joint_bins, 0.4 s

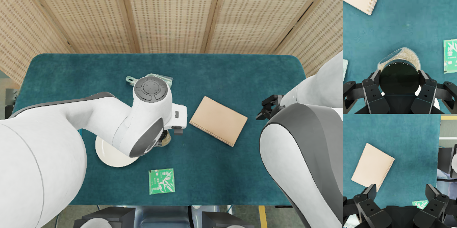R joints 1 -41 0 -154 1 113 46, 329 -242 309, 0 1 -100, -100 0 0, 85. L joints -7 0 -21 -150 2 151 15, 381 42 113, 1 1 -100, -100 0 -1, 63. Camera 197 -10 762, 37 2 -93, 5 -100 0

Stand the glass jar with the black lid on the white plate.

128 128 128 128 128 128 128 255 127 119 128 129 122 119 132 71
